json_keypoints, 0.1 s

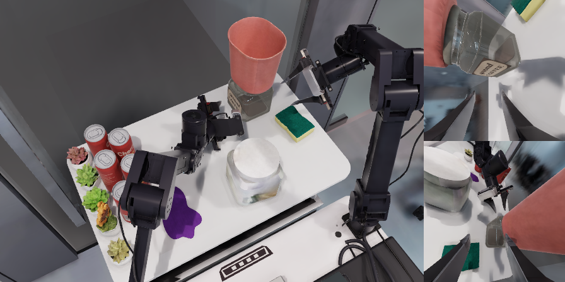R 363 -321 167, 27 82 -51, 87 3 50, 57. L 463 -159 63, 57 -74 -36, -52 1 -85, 49. Camera -153 191 1035, 47 -25 -85, -47 -88 0
{"right": {"points": [330.9, -419.8, 228.1, 329.5, -322.4, 148.1, 396.1, -320.4, 186.3]}, "left": {"points": [394.6, -70.4, 106.1, 445.0, -158.9, 33.9, 480.9, -159.6, 92.5]}}

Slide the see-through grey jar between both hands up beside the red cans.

{"right": {"points": [351.7, -444.1, 212.7, 349.1, -345.9, 134.0, 415.6, -344.2, 170.3]}, "left": {"points": [395.5, -75.9, 105.2, 447.1, -165.3, 35.3, 481.9, -165.1, 93.4]}}
